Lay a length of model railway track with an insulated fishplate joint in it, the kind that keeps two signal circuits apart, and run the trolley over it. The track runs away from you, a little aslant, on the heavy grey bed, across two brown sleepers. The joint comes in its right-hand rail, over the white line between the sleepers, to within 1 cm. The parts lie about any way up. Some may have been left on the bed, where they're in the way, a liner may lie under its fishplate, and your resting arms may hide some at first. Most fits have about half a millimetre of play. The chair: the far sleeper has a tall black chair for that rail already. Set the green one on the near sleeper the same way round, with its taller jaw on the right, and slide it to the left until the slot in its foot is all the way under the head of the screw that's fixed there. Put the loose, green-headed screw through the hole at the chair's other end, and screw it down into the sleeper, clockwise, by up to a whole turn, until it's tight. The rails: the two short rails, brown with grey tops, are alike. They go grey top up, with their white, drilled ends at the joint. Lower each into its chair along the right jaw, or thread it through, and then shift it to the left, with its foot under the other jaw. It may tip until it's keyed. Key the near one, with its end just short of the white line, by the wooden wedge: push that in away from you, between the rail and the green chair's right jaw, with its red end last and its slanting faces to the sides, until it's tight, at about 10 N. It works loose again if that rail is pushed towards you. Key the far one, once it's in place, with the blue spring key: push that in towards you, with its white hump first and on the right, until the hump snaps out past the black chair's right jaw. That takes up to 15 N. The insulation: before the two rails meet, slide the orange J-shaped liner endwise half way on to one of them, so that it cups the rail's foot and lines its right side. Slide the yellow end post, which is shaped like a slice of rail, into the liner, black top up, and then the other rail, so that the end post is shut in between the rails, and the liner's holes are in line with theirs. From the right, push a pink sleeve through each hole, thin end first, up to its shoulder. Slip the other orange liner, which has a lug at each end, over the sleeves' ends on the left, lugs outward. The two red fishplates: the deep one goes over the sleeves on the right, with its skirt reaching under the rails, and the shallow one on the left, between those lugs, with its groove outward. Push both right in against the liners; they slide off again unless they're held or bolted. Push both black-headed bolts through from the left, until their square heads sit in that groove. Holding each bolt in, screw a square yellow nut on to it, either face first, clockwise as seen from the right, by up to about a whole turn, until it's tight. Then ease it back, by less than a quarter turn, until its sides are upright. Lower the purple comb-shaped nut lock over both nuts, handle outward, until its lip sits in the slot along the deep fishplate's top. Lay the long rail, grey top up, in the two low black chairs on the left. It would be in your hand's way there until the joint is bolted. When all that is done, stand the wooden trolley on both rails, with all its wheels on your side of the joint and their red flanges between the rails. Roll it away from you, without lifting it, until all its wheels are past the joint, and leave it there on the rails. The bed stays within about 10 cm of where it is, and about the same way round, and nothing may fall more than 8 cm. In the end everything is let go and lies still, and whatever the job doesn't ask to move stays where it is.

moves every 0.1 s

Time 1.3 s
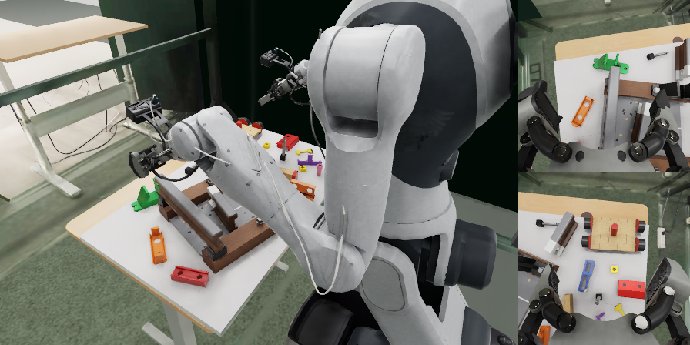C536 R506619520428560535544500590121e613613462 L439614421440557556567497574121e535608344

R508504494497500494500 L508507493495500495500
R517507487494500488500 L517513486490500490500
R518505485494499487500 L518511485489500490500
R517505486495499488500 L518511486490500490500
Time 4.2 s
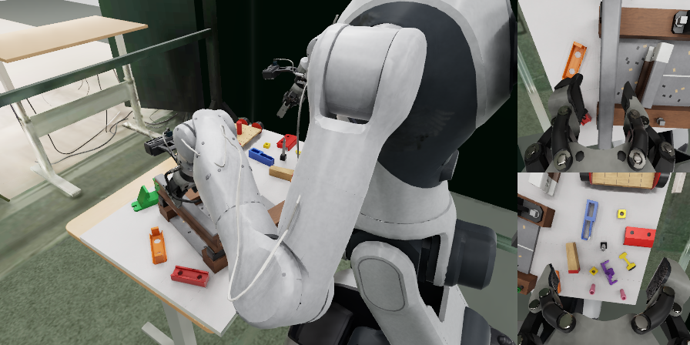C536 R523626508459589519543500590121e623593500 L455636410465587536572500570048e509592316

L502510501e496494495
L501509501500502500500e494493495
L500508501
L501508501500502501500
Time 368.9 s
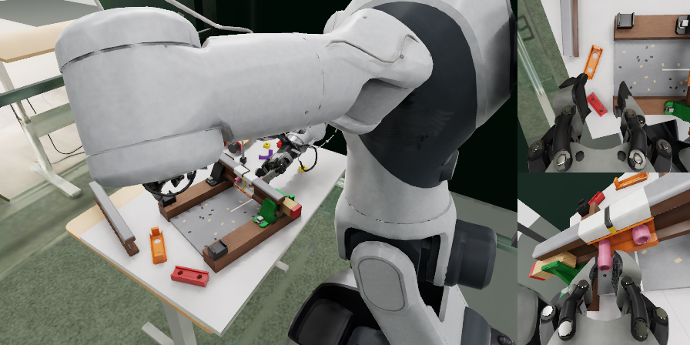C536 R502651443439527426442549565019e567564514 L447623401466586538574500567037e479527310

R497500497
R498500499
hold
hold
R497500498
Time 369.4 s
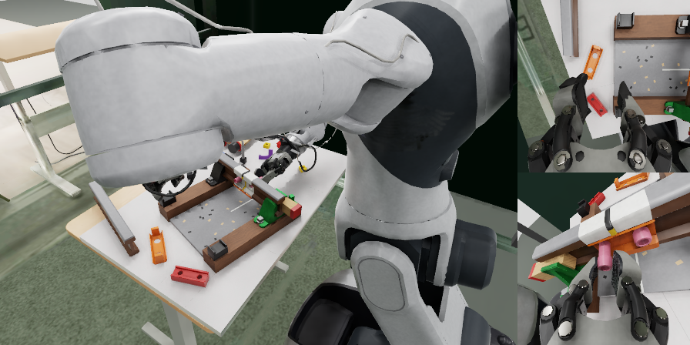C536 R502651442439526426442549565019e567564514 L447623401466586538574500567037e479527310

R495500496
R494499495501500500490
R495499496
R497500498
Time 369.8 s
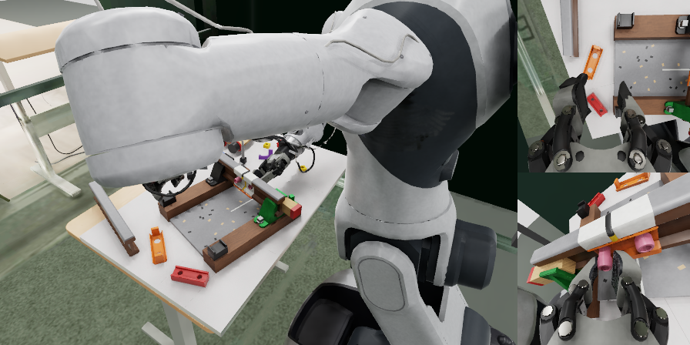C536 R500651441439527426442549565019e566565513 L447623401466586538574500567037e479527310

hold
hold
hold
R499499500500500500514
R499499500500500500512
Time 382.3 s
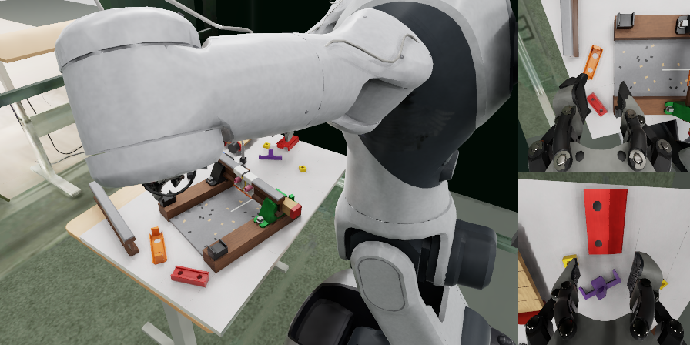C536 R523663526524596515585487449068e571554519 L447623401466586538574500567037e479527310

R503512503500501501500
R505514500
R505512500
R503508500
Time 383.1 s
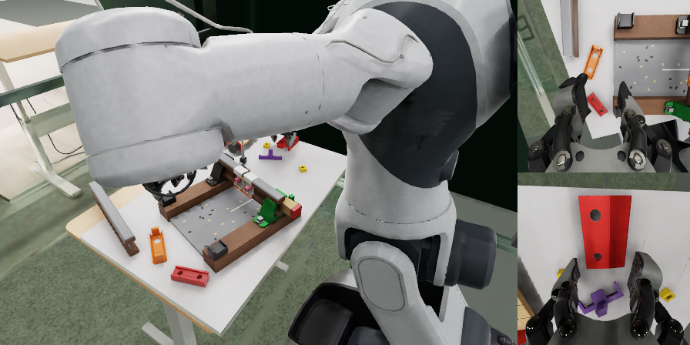C536 R525670527524596515584487448068e570557518 L447623401466586538574500567037e479527310

R501507501
R500504501
R501503499
R501502498
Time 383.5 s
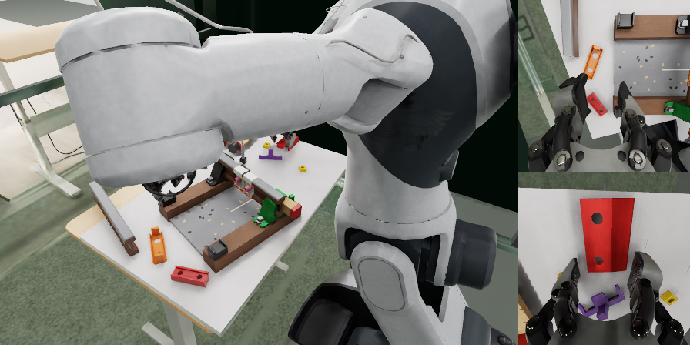C536 R525671528524596515584488448068e569557517 L447623401466586538574500567037e479527310

R501501498499499500460
R501501498499499500460
R501501499500500500460
R502501499500500500460
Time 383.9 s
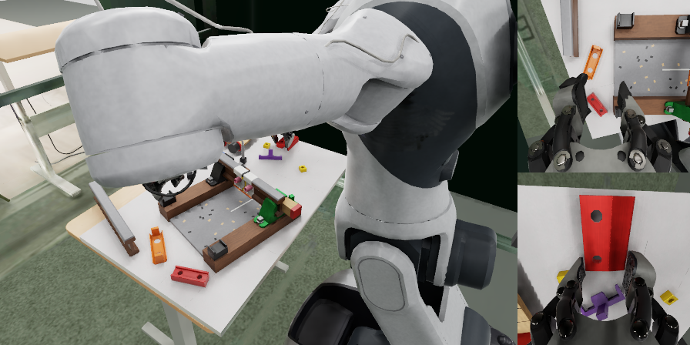C536 R525671527523596515585488448053e569557517 L447623401466586538574500567037e479527310

R501501499500500500460
R502501499500500500460
hold
hold
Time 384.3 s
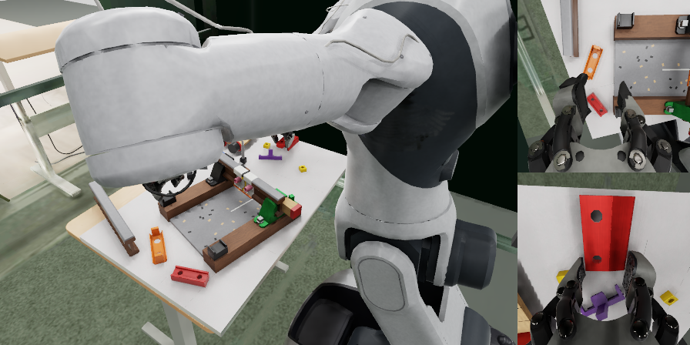C536 R525671527523596516585488448053e570556518 L447623401466586538574500567037e479527310

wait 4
R500488498
R500475496499499501490
R493469489499495509490
R490470481499493516490
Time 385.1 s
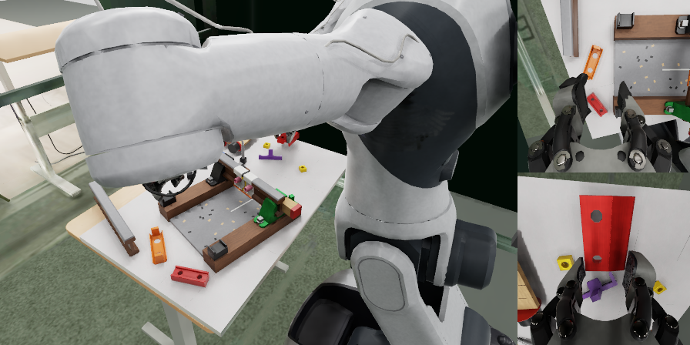C536 R525663523515598516588494453053e576551521 L447623401466586538574500567037e479527310

R491472473498492518490
R491473473498491518490
R491473473498491517490
R492472474498492517490
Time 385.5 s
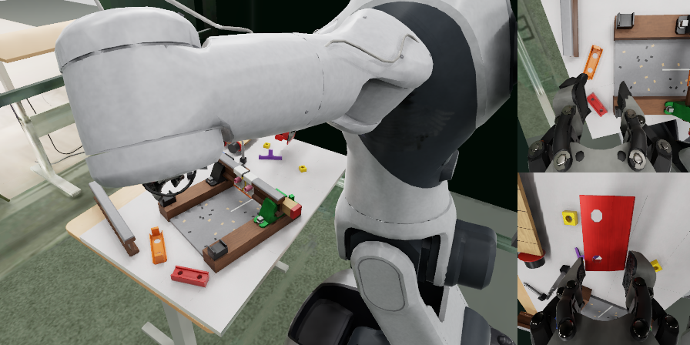C536 R522653512489598514592516465053e590546526 L447623401466586538574500567037e479527310

R491472474498491518490
R492473473498491517490
R493474473498492517490
R493475474498492517490
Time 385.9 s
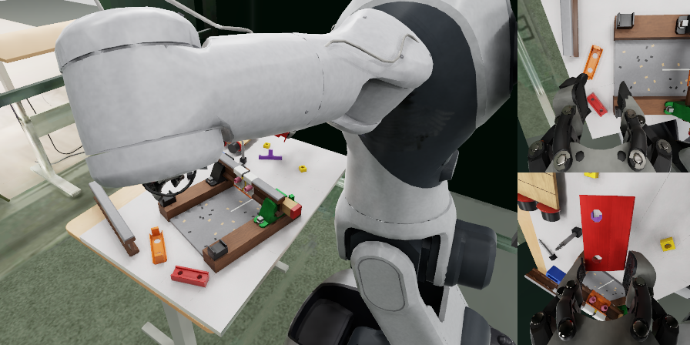C536 R519642500462592508589538476053e603544527 L447623401466586538574500567037e479527310

R493478474498492517490
R493481473498491517490
R495487472498491516490
R496492472498492516490
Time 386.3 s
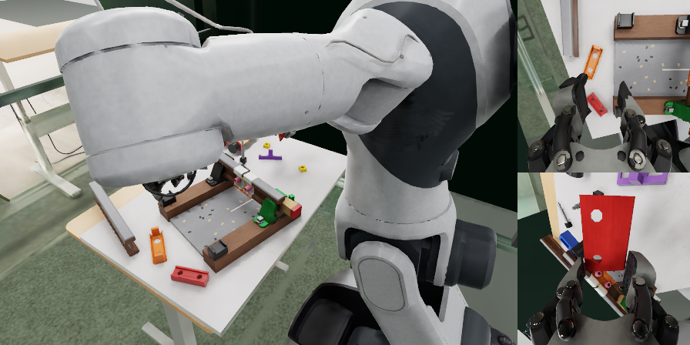C536 R515635489439579500579560487053e611546526 L447623401466586538574500567037e479527310

R496498472498492516490
R497503472498491515490
R498508472498491514490
R496511473498491515490
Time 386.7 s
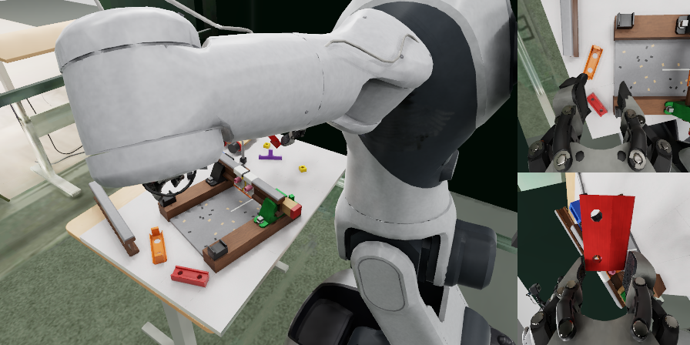C536 R513635478422562490562578494053e611551526 L447623401466586538574500567037e479527310

R496515472498491515490
R497519471499491515490
R497521469499490515490
R497522469499490515490
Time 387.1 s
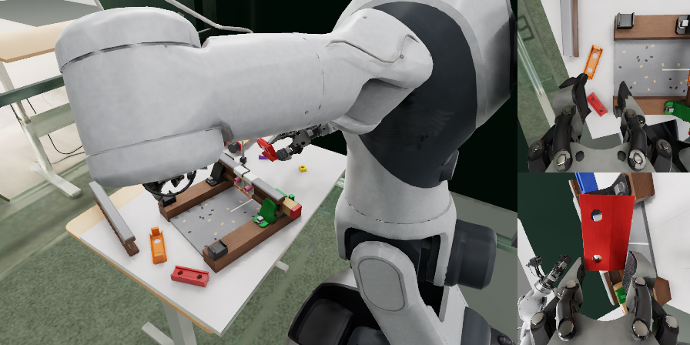C536 R510640467411540478542591500053e602560525 L447623401466586538574500567037e479527310

R496521470499491515490
R495520469498491515490
R494518471498491514490
R494515476499492512490
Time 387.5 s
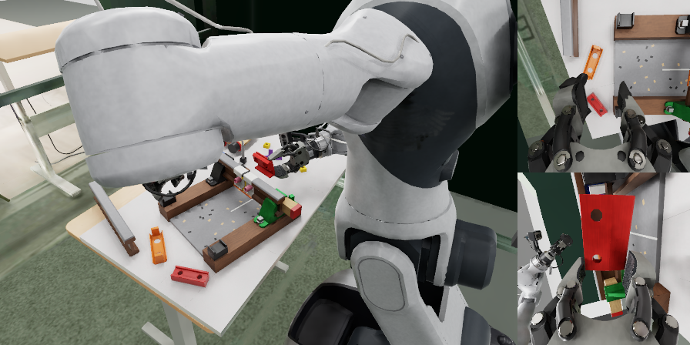C536 R509647456408520465521598501053e593573520 L447623401466586538574500567037e479527310

R495512481500494510490e495527485
R496506489500497506490e504519490
R497505491499499504490
R495503491499498506490
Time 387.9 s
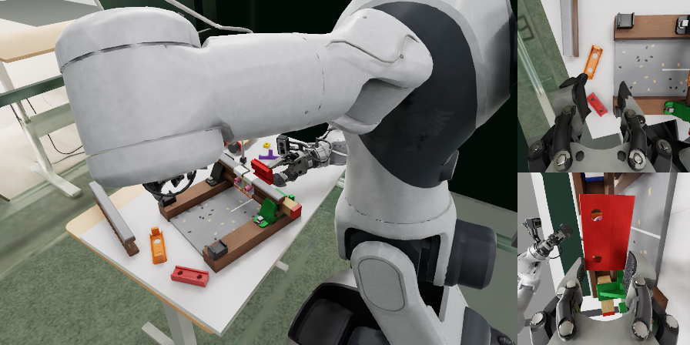C536 R508651451409512461512599502053e593580515 L447623401466586538574500567037e479527310

R495504490499497506490
R496504492500498505490e504514491
R496503492500498504490e508513492
R497503494499499503490
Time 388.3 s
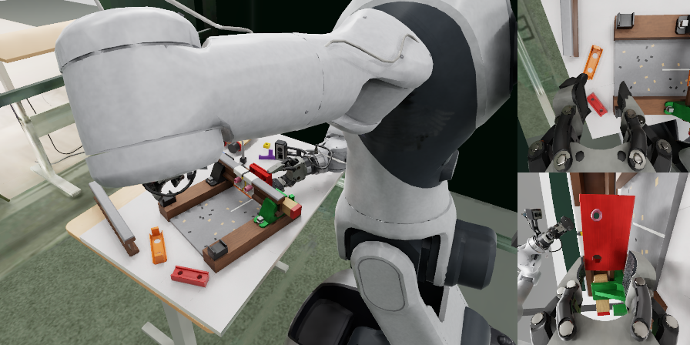C536 R508653448410506458506600502053e593585512 L447623401466586538574500567037e479527310

R497502495499499504490
R496501493499498504490
R496501496
R497499498e506504497
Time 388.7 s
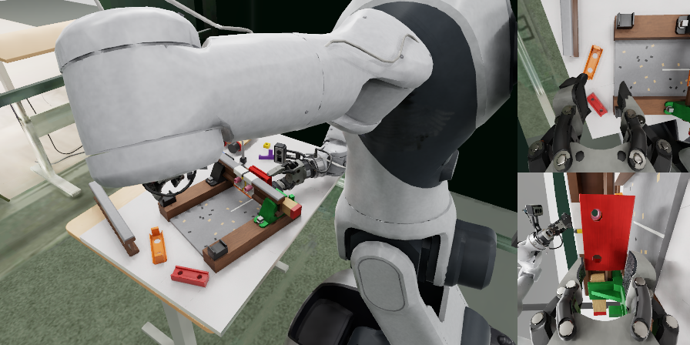C536 R507654446410503456502600501053e592588510 L447623401466586538574500567037e479527310

R498497499e507503498
R498498502
R498499501
R498499500
R498498500
R497498501
R497498501
R497498501
R497498501
R497498501
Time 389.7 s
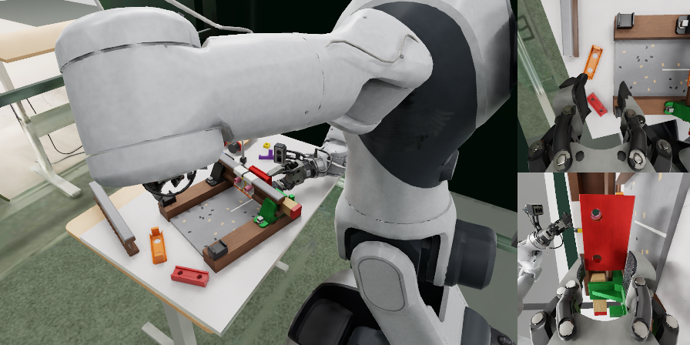C536 R507653446410502456502600501053e594588509 L447623401466586538574500567037e479527310

R498499500
hold
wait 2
R496498497501501501490
R495498495
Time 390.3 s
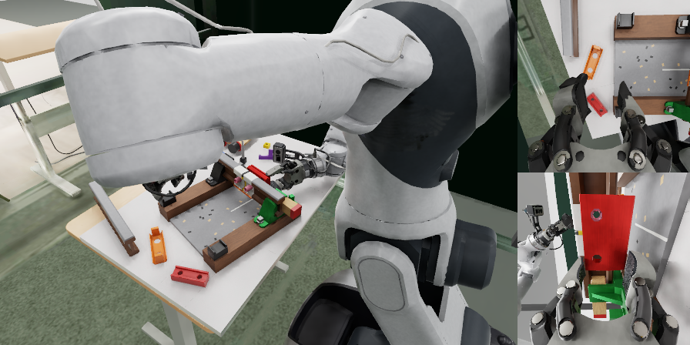C536 R506653446410502457501600502053e594589509 L447623401466586538574500567037e479527310

R495498493501500501490
R496499493502500501490e506507495
R497500495e509507495
R498500497
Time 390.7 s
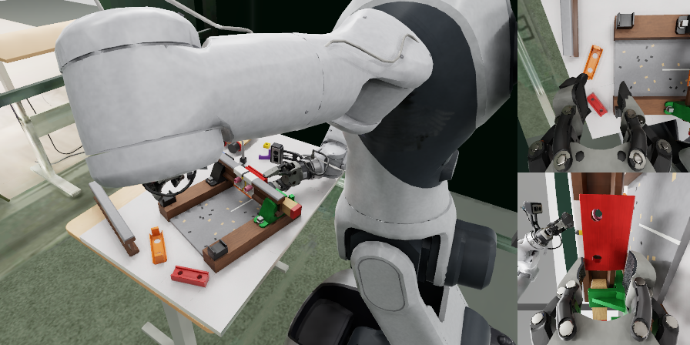C536 R504652444410502457500600504053e595591508 L447623401466586538574500567037e479527310

R497501497501501500490
R497500497
R499500497
Re504503497
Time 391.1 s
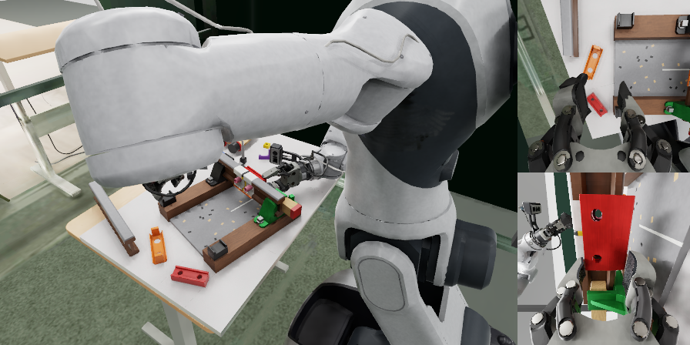C536 R503652443410502457500600505053e595591507 L447623401466586538574500567037e479527310

Re504503498
hold
R501502501
hold
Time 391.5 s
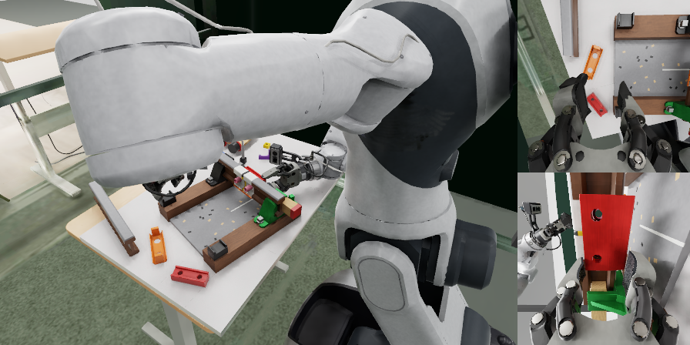C536 R503652443410502457500600505053e596592507 L447623401466586538574500567037e479527310

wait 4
R500501500
R499501499
R498500498
R497499496e505505495
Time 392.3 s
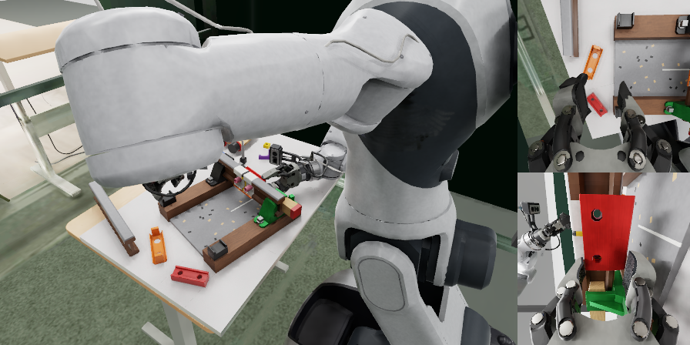C536 R503653442410502457500600505053e596592506 L447623401466586538574500567037e479527310

R496499496e506506495
R498500499
hold
hold
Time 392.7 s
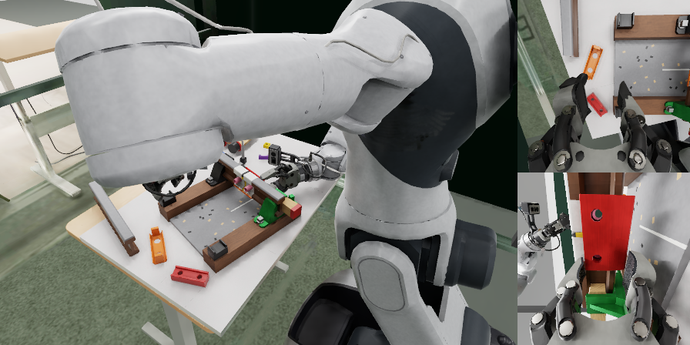C536 R502653442409502458500600505053e597593505 L447623401466586538574500567037e479527310

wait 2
R498500498
R496499496
R494498494
R494498495
R496499498
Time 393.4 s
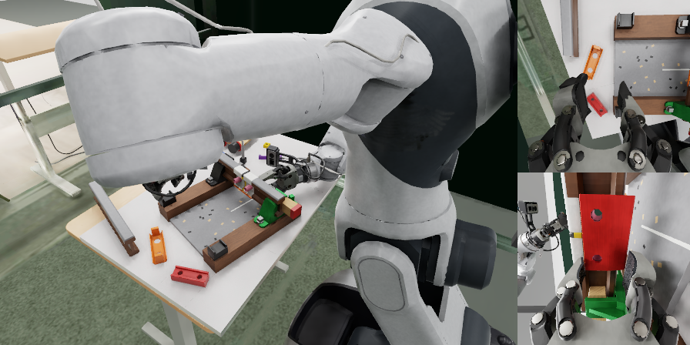C536 R500653440410502457500600505053e596594504 L447623401466586538574500567037e479527310

R498499499e503503497
R498499499e504503497
hold
hold
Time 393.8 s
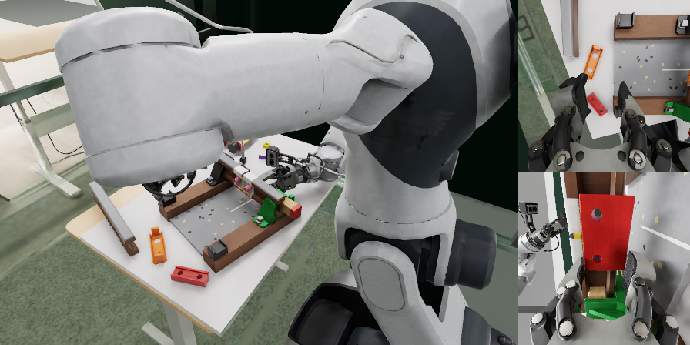C536 R500653440409502458500600505053e597595504 L447623401466586538574500567037e479527310

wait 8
R498499499
R498499499
R498499499
R498499499
R498499499
R498499499
R498499499
R498499499
R498499499
R498499499
R498499499
R498499499
R498499499
R498499499
R498499499
R498499499 L500489500496508501488
R498499499 L500479499493515502488
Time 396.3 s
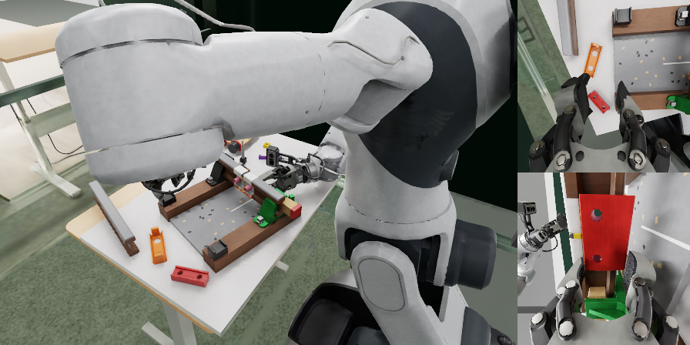C536 R500653440409502458500600505053e597595504 L447620401469588536579503561030e480526310

R498499499 L497472501493517503493
R498499499 L498473501492517503500
R498499499 L496472500492516504500
R498499499 L497472501493517503500
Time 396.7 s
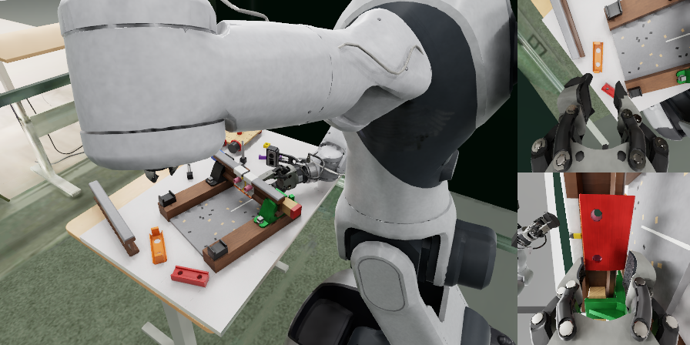C536 R500653440409502458500600505053e597595504 L448610401476591533592511537026e481522309

R498499499 L495474500493517503500
R498499499 L493476498492516504500
R498499499 L493483496492516504500
R498499499 L493488495493517503500
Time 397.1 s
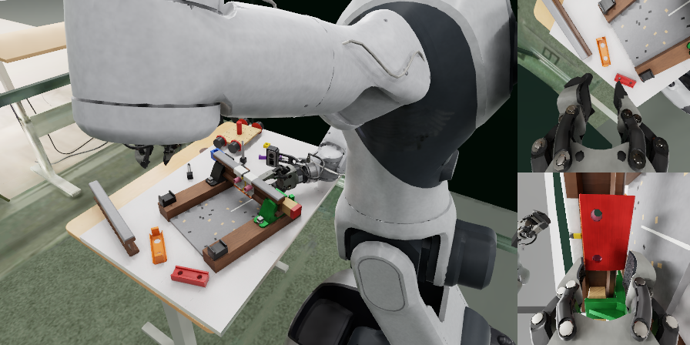C536 R500653440409502458500600505053e597595504 L447603399480594528598518510026e481518310

R498499499 L493493493492517503500
R498499499 L492495493492516503500
R498499499 L493497493492517503500
R498499499 L492497492492517503500
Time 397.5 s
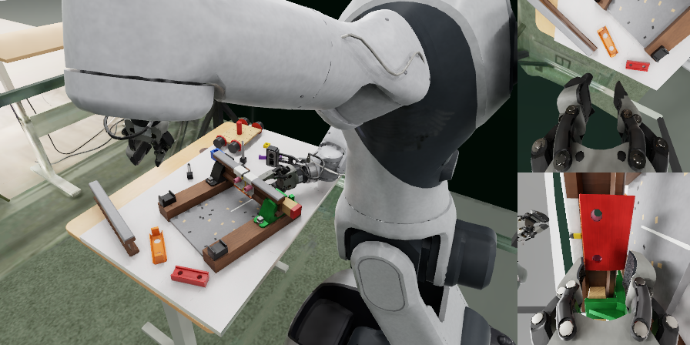C536 R500653440409502458500600505053e597595504 L445601396483596521596521482026e481515313

R498499499 L493499492492516503500
R498499499 L492500492492516503500
R498499499 L494502492492517502500
R498499499 L494503492492516502500
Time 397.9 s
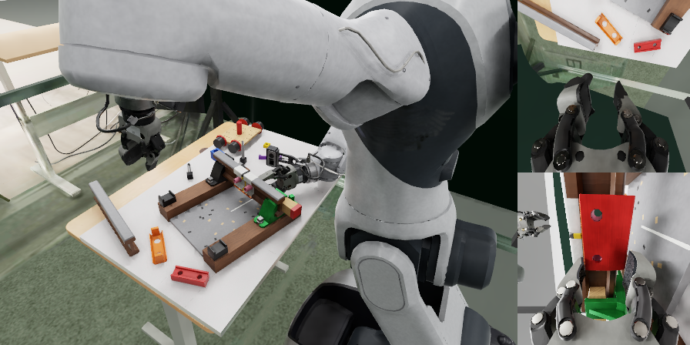C536 R500653440409502458500600505053e597595504 L442601392484598514587521456026e479513316

R498499499 L495505492491516502500
R498499499 L495507493491517502500
R498499499 L496520495493514502500
R498499499 L497531497495510501500
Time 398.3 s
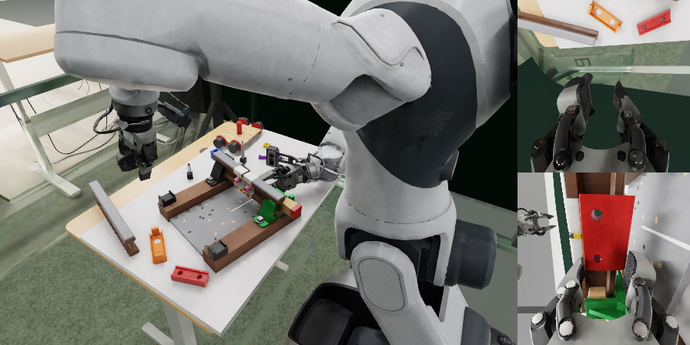C536 R500653440409502458500600505053e597595504 L440607390483598507574518436026e477512319

R498499499 L500537496495510500500
R498499499 L500524498497506500500
R498499499 L502524499497505500500e493497516
R498499499 L499530501497508501500e490497522
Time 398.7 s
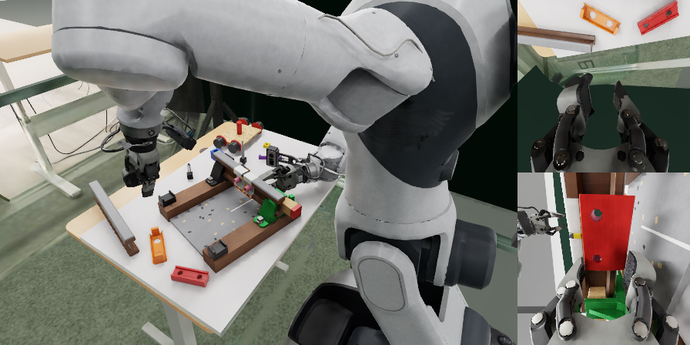C536 R500653440409502458500600505053e597595504 L439618390482598505567516427026e473514325

R498499499 L501538496494509501500
R498499499 L501526496496505500500
R498499499 L503526498496506500500
R498499499 L500532499496508501500
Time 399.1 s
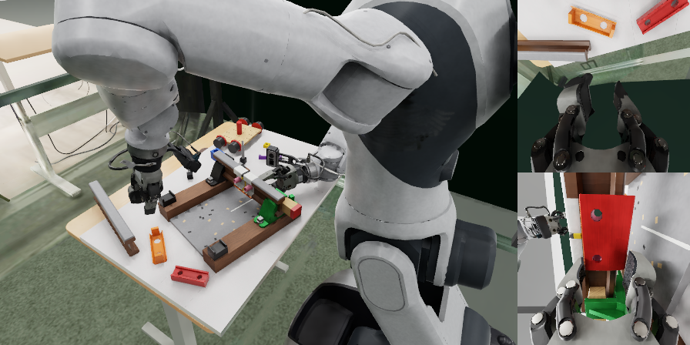C536 R500653440409502458500600505053e597595504 L439630389481598501558512420026e470516332

R498499499 L503538499495509500500
R498499499 L501525499497506500500e493505521
R498499499 L501525500497506500500e493506522
R498499499 L498531498495508502500
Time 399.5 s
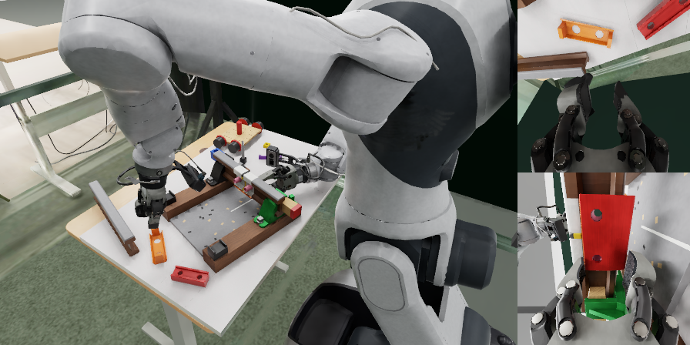C536 R500653440409502458500600505053e597595504 L439642390479598498549509413026e466520341

R498499499 L502536497495508501500
R498499499 L503527497496506500500
R498499499 L502522498497505500500
R498499499 L500520499498505500500
